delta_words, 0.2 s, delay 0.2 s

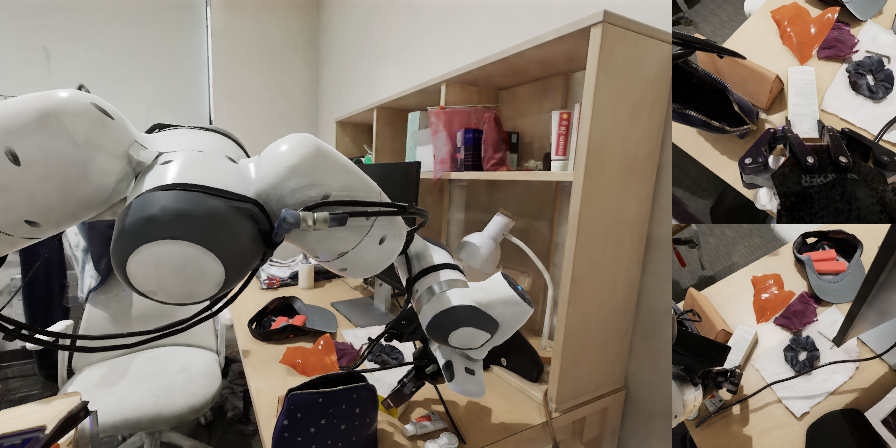R 126 446 613, -47 81 35, 59 0 81, 46. Camera 469, 0 14 99, 100 -2 0

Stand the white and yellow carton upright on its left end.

R right 8 up 51 away 10 tipnear 11 ccw 5 tipright 16 close 40
